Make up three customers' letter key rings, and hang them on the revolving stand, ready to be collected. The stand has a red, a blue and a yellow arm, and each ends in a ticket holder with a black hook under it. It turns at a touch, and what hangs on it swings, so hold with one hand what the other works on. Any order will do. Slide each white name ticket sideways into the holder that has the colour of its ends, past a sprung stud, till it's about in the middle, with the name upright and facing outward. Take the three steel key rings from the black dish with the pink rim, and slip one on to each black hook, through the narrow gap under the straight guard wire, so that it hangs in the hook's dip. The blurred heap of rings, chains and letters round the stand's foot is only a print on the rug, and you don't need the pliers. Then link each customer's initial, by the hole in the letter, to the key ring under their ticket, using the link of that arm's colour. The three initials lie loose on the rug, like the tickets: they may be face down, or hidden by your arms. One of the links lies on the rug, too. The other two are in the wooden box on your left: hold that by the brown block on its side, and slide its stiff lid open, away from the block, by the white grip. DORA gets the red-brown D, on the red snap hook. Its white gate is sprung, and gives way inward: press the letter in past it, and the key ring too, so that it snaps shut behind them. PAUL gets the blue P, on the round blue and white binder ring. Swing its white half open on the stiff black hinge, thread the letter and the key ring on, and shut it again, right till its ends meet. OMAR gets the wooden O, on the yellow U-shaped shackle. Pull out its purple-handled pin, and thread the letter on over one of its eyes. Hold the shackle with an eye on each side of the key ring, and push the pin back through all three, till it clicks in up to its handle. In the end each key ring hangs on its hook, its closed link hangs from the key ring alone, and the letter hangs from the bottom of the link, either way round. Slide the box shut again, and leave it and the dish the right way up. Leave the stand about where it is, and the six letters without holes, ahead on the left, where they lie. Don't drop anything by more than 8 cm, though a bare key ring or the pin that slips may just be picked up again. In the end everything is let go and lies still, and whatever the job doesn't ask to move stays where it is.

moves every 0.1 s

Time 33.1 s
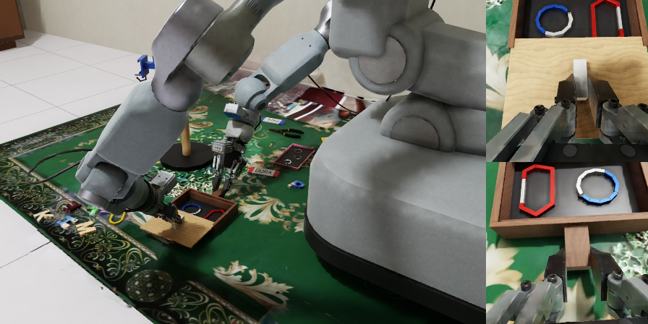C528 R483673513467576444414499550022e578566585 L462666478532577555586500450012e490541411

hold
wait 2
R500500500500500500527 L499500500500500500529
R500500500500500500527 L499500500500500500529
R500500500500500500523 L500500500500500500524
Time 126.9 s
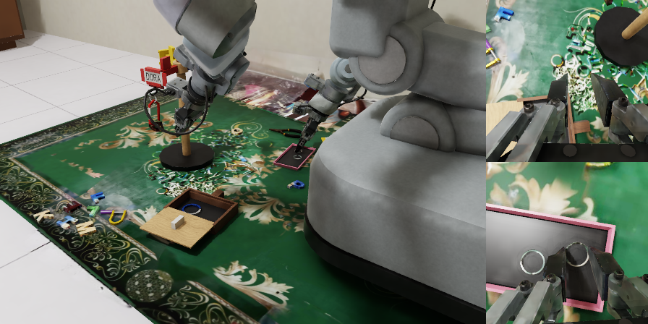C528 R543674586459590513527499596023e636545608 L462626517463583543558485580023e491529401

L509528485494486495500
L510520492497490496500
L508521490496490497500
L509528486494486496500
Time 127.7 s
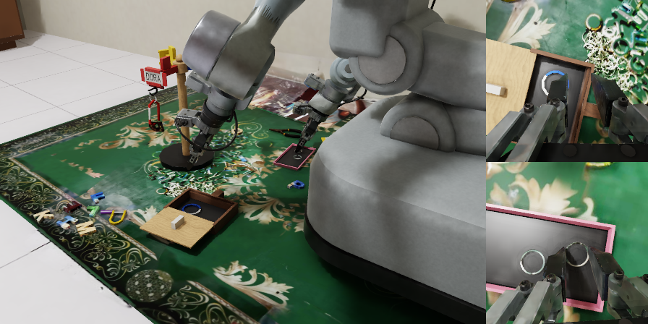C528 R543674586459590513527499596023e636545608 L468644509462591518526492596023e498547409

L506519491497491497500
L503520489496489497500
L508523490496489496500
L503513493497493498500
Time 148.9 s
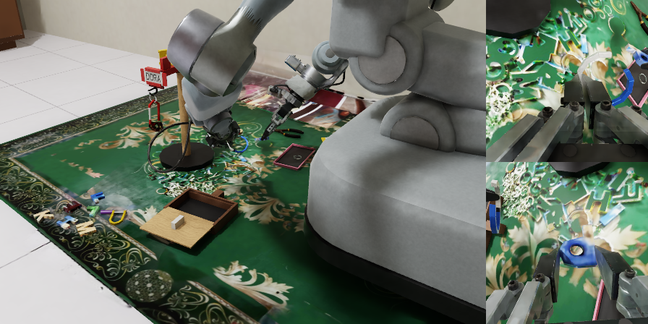C528 R514653563438576482518536592035e639552599 L492648544513570570587458527003e491547416

L508500516509513511498
L508500516509513511498
L508501515509512512498
L508502516509511513498
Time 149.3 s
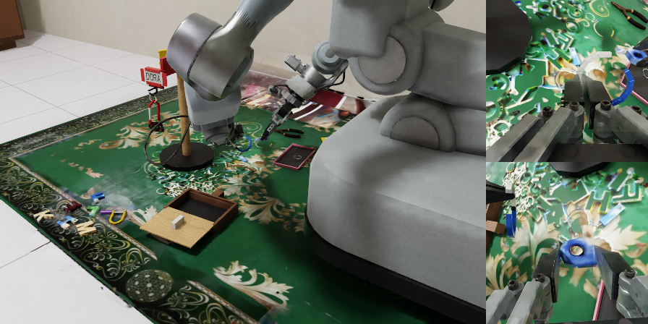C528 R514653563438576482518536592035e639552599 L494648550514563576596472505003e490549420

L509502516509511513498
L508502516510511513498
L508502515510510513498
L508504514509510513498
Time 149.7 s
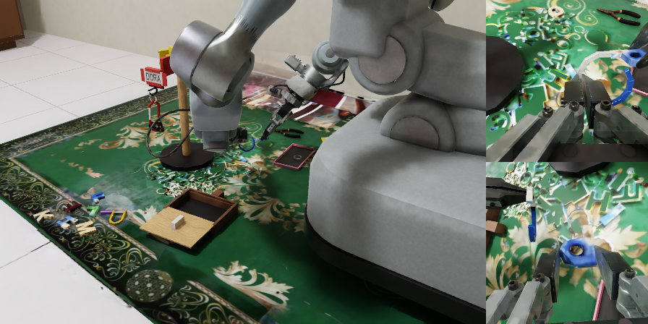C528 R514653563438576482518536592035e639552599 L497649556514556582599490490003e491552424

L505502509505506507498
L503502508505504507498
L504501510506505509498
L508503510506506508498
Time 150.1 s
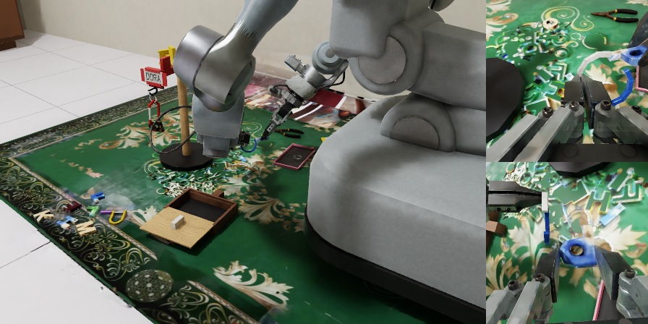C528 R514653563438576482518536592035e639552599 L499651559515551585598504481003e491555428

L504501506504503505498
L502501505503502505498
L504500507504504506498
L506501508504504506498
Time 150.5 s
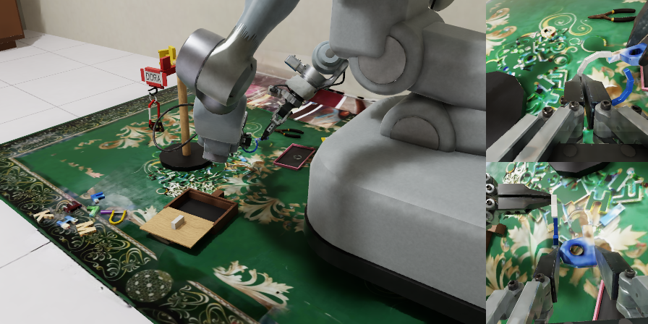C528 R514653563438576482518536592035e639552599 L500651561515547587596513476003e492556430

L503502508504504507498
L503501506504503505498
L502500504
L501500501
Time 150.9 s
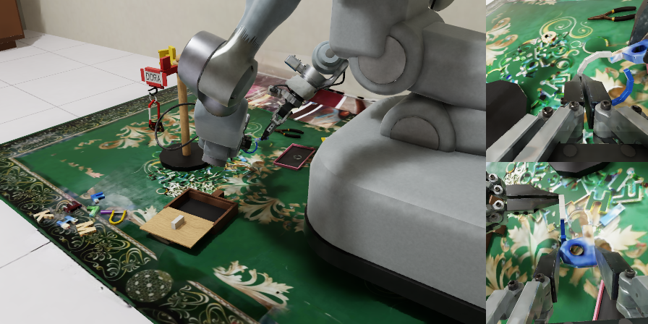C528 R514653563438576482518536592035e639552599 L500652563515544588594521474003e492558432

L502498501
L503498502
L503498502
L503498502
L503498502
L503498502
L502498502
L501499501
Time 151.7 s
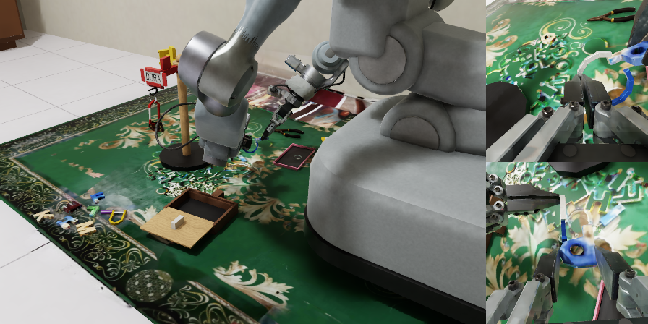C528 R514653563438576482518536592035e639552599 L500652563515544589594521474003e492558433

hold
L502500503502502503498
L503501505504503506498
L502503506504503506498
L501505505504504506498
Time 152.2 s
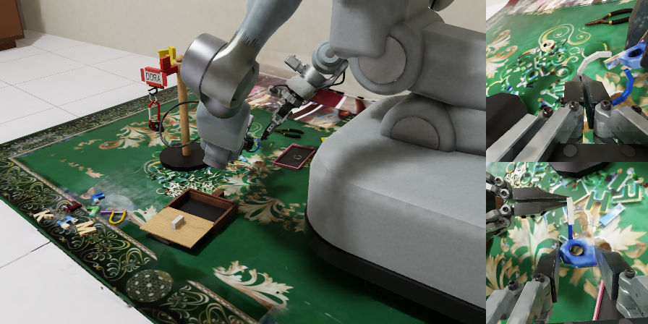C528 R514653563438576482518536592035e639552599 L502652566516540590591530471003e493559434

L500503504503503505498
L498503501
hold
hold
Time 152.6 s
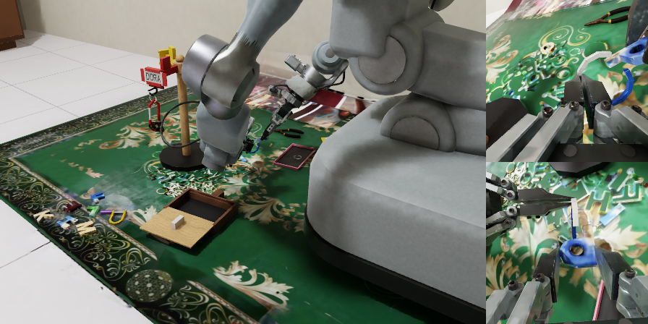C528 R514653563438576482518536592035e639552599 L502653566516539591589533470003e493560436

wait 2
R497500500
R494500501500501501490
R493501501499501502490
R493502502
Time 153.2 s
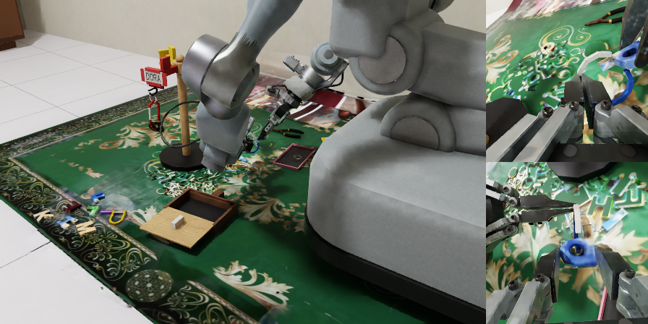C528 R512653563436575481518537591035e638553598 L502653566516539591589533470003e493560436

R494502502500501501490
R496501501
R500502500
R501502500
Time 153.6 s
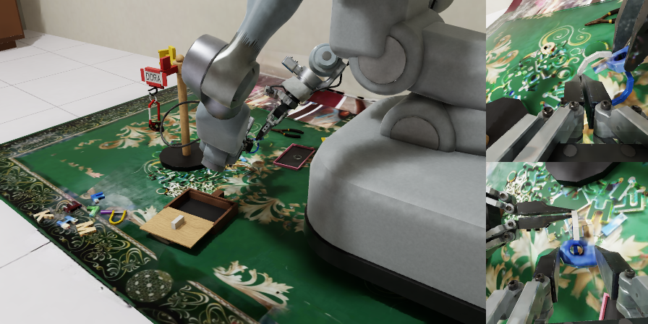C528 R510653564436574482518538591035e637554598 L502653566516539591589533470003e493560436

hold
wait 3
R501502499499500500490
R501503498497500500490
R501504498
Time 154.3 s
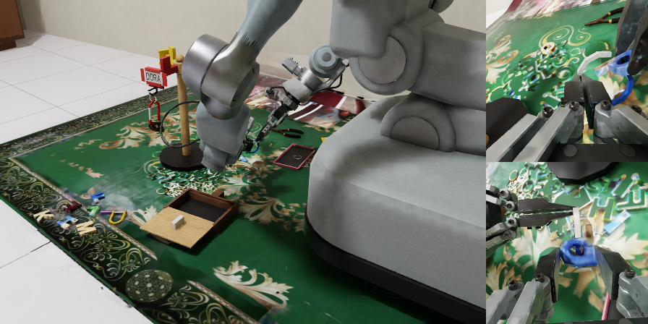C528 R510654563436574480518540590035e637554597 L502653566516539591589533470003e493560436

R501505499
R500505498
R501506497
R502504497
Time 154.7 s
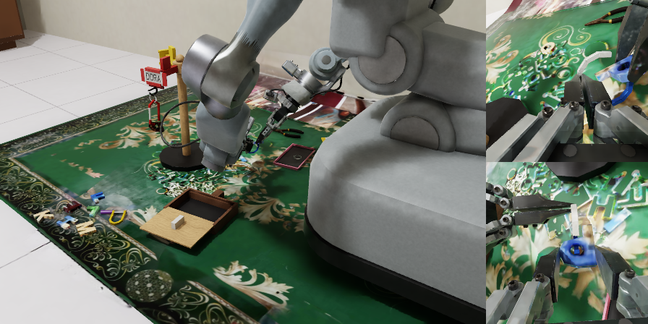C528 R510656563435574480518540590035e637555597 L502653566516539591589533470003e493560436

R502502499
hold
hold
R501505497
R502510495500501501490
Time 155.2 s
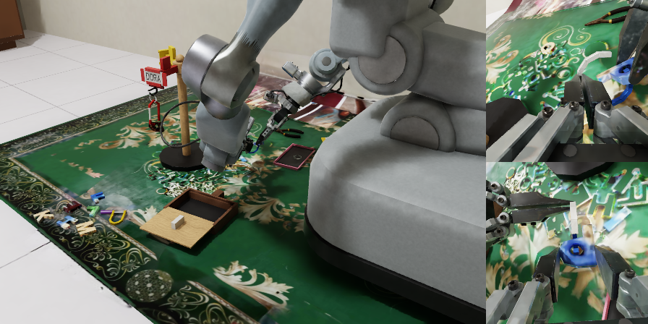C528 R510657563435573481518540590035e636555596 L502653566516539591589533470003e493560436

R502508495500501501515
R503504497500500499515
R500500499500500499513
R499499500500500500505
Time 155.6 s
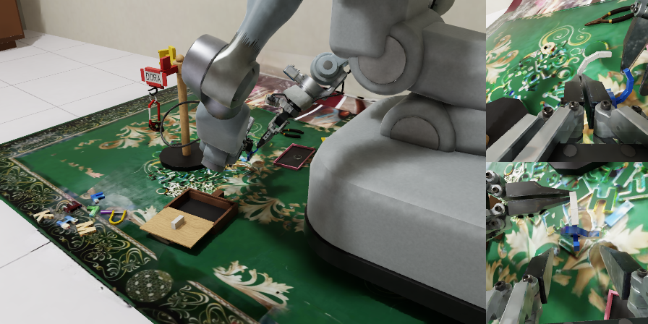C528 R511658562435574481519540590048e636556595 L502653566516539591589533470003e493560436

hold
hold
hold
R505493502
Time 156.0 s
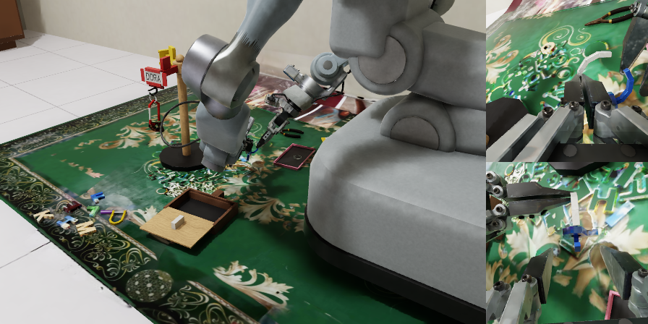C528 R511658561435573481519540590049e637556596 L502653566516539591589533470003e493560436

R511487504
R514484505
R514483504
R508489502
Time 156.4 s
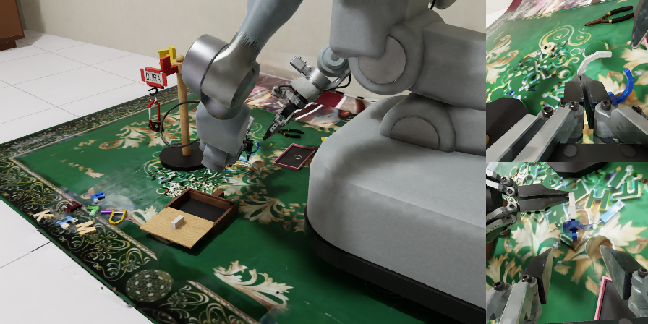C528 R516653563435573481518540590049e641551598 L502653566516539591589533470003e493560436

R503496500
hold
hold
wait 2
R495485503503501507471 L493484501501496496498
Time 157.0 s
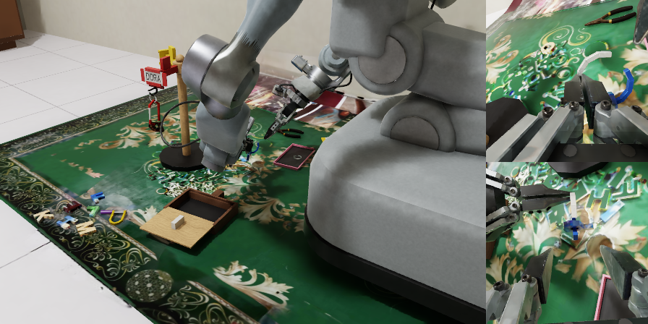C528 R516651564433572482518539590045e643550599 L501652566516539591590532471003e493560435

R491470505506501515471 L486469501503493491498
R490465504507501518480 L480462501504492490498
R489466503507501517494 L478465500504492490498
R486467504507502517500 L475467501504492489498
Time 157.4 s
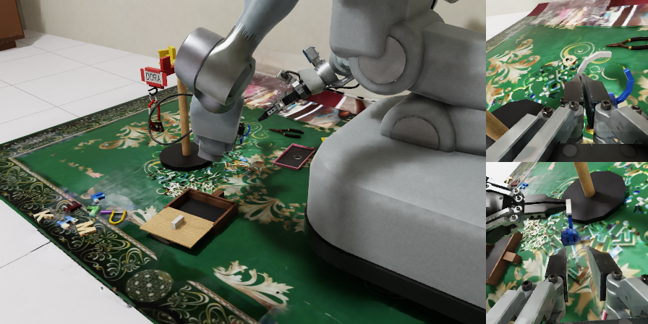C528 R510636567417554491511533594021e647547598 L493639567510532594597519483004e491556430

R484468507507502517500 L472469500504492489498
R484471508507502517500 L470471501505492490498
R483472510508502517500 L469472501505492490498
R482472509508502517500 L476473507503494492498
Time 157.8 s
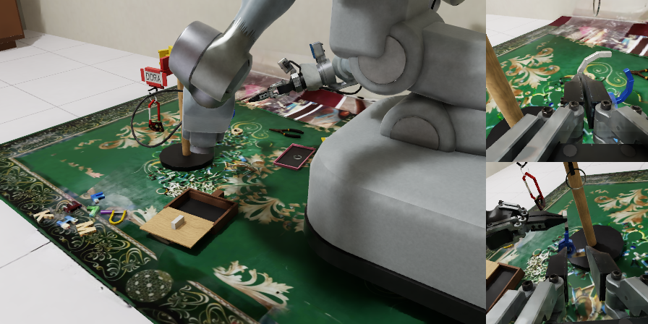C528 R503622570405531498506524597020e648549596 L481628567504526596600505495004e490553427

R482472510507502517500 L484473512502496495498
R490485506504501510500 L493481511502498498498e502501499
R497498503 L498492504e504502499
hold
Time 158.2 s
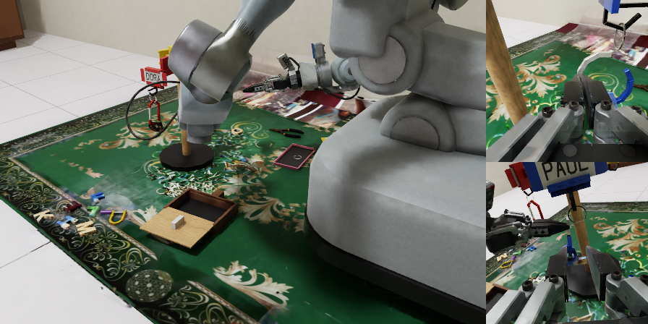C528 R500617572402520501505520598020e647551594 L478622570502524597600502498004e490553426

hold
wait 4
L501497506
L502494510
L502491512500501500498
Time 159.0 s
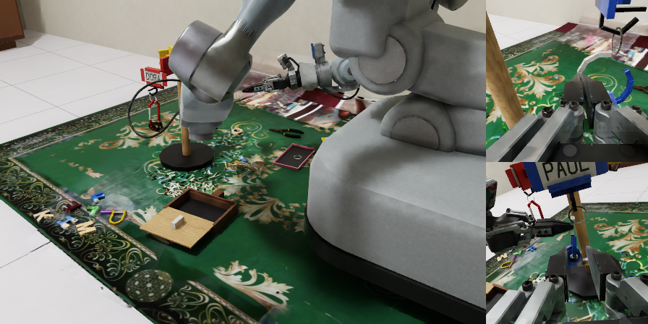C528 R500617572402520500504520598020e647551594 L479621572502525597600502497004e490553427

L504494507
L505497503
L508499501
L509501500
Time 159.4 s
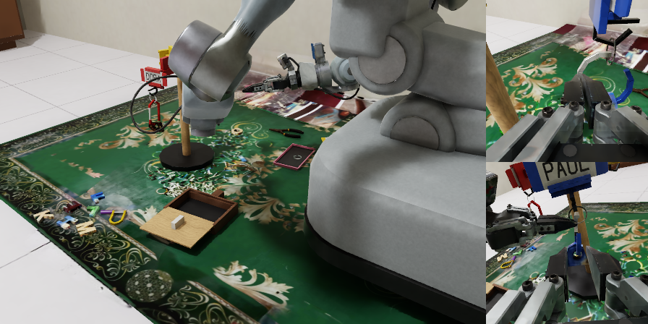C528 R500617572402520500504520598020e647551594 L481620574502525597600502497003e490553427

L509501500
L508501500
L507501500
L504500500
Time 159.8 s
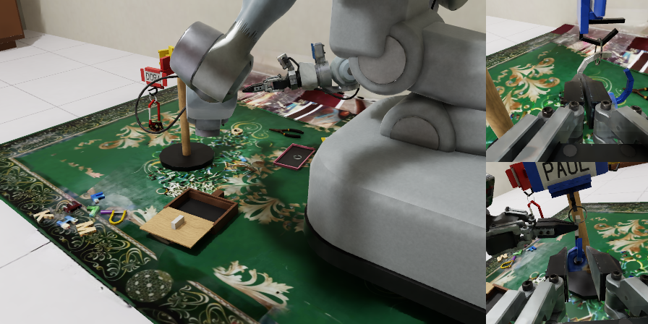C528 R500617572402520500504520598020e647551594 L483620574503525597600502497003e490554427

hold
hold
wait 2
R493509500500502499500
R486517500500504499500
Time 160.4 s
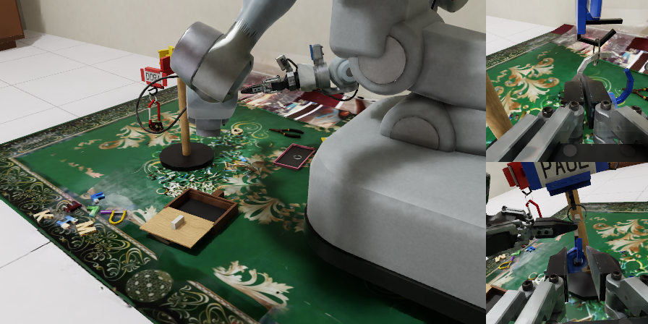C528 R497618572402520502506520598020e645553593 L484620574503525597600502497003e490554427

R490514500
R492510500
R489507501
R492504499500500500480
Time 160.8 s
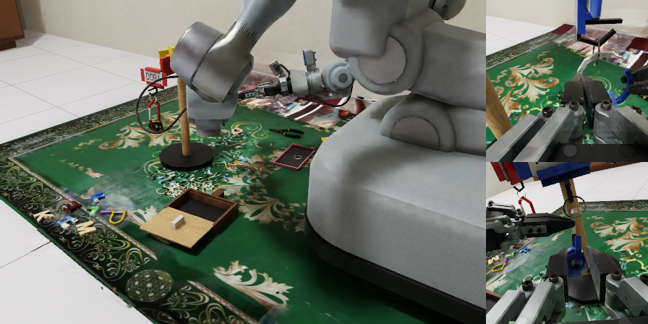C528 R493622572402520504508520598016e642557590 L484620574503525597600502497003e490554427

R498502499500500500480
R501502499500500499489
R501502498
R501501498
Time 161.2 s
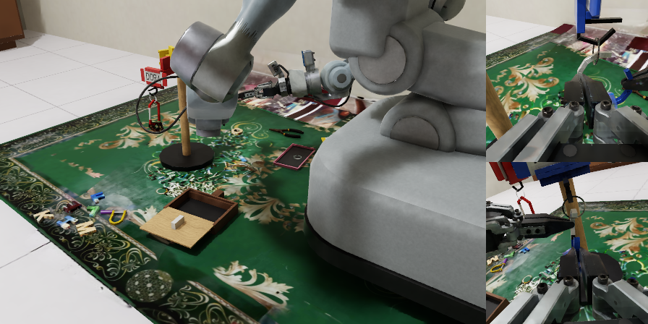C528 R493622573402520504508520598005e641557590 L484620574503525597600502497003e490554426

R501501498
R501499499499498492496
R500496499499496484496
R499491501499495482496 L499498501
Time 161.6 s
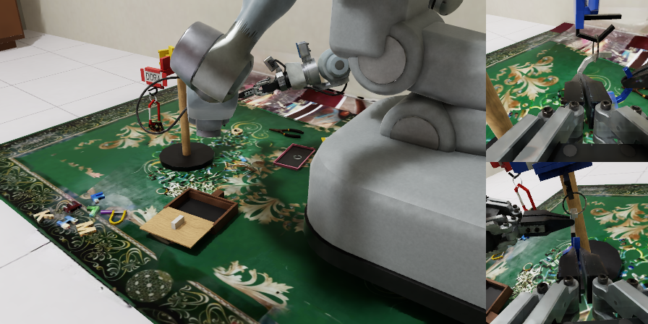C528 R493622572406535500508520598005e641554595 L484621573503525597600502497003e490554426

R498489501499496482496 L499498501
R497489501499496483496
R495488501499496483496
R494488502500496484496
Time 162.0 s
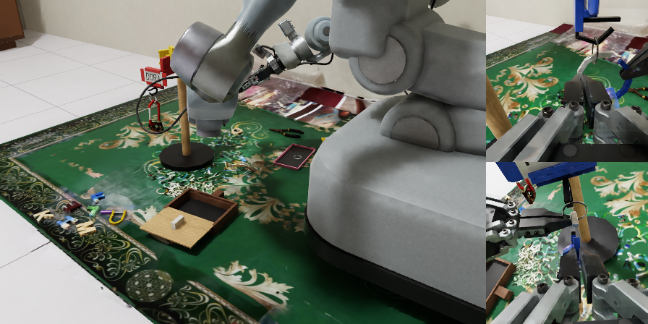C528 R492620573419559495508520598005e638550602 L484620574503525597600502497003e490554426

R493487502500496485496
R494490501500498492496
R495492500
R498496499 L501504498
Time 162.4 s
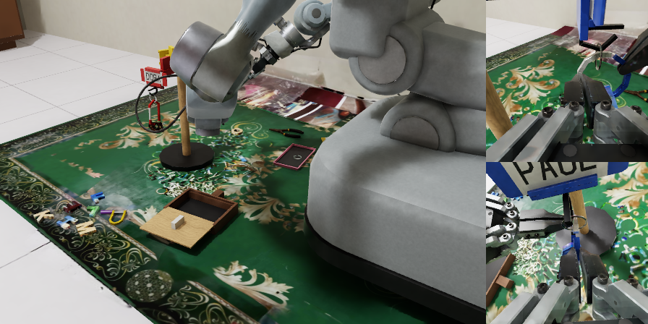C528 R491618574426567493507519598005e634550604 L484619574503524597600502497003e490554427

R499497499 L502504498
R499497499 L502504498
R499497498 L502504498
R499497498 L502504498
R499497499 L502504498
R497495499499499498496 L502503498
R495493499499499496496 L502503498
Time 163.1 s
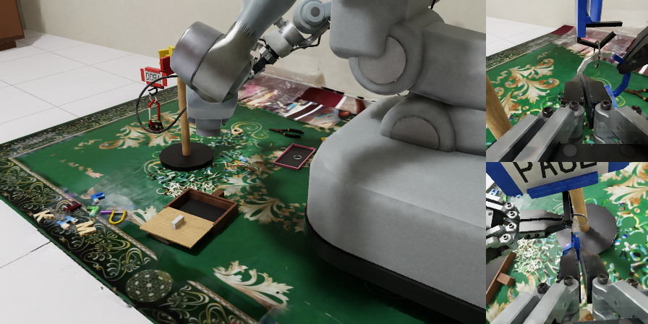C528 R491618574428569492507519598005e633550604 L484620574503524597600502497003e490554427

R494492500 L500502499
R495493500e495496507 L500502499
R496494500e497495506 L501502499
R497494499 L501502499
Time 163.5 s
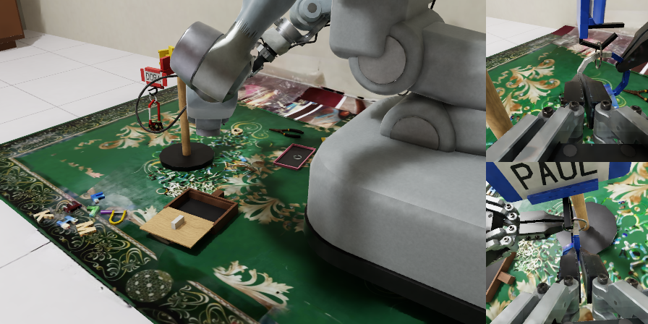C528 R491618574429570492507519598005e631550606 L484619574502524597600502497003e490554427

R497495499 L502503499
R497495499 L502503499
R497495499 L502503499
R497495499 L502503499
R497495499 L502503499
R497495499500500502516 L501503499
R498496499500500501516 L501503498
R499498499500500500513 L502503498
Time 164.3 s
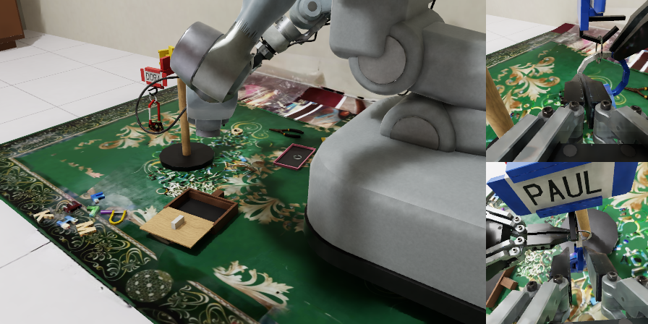C528 R489615573427568492507519598017e631550606 L484621574502525597600502497003e490554427

R503505501 L502498500
R504505501 L501498501
R504505501 L501498501
R504506501 L501498501
R504506501 L501498501
R511499502 L501498501
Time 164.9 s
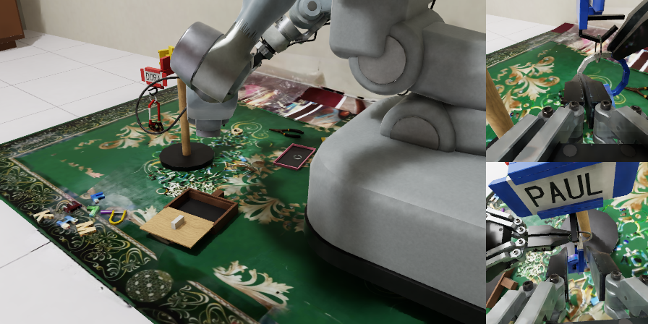C528 R489614573427568492507520598020e631549606 L484621574502525597600502497003e490554427

R518492503 L501498501
R523489504 L501501501
R521490502e512474516 L501504500
R515495501e505478516 L500504500
